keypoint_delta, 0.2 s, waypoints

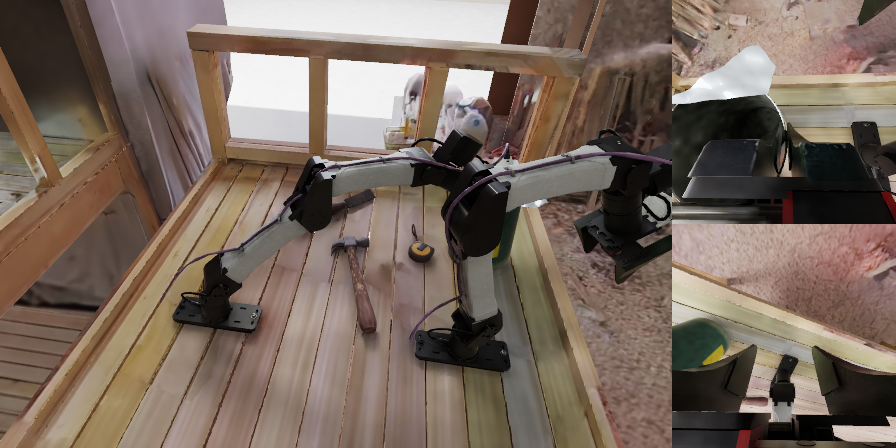R 532 564 596, 46 88 9, 19 0 -98, 86. L 381 601 782, 89 45 -12, -16 6 -99, 8. Camera 781, 0 62 78, 100 0 0

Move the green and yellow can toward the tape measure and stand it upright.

R500500499498501506501501497 L500511500496508507494510491
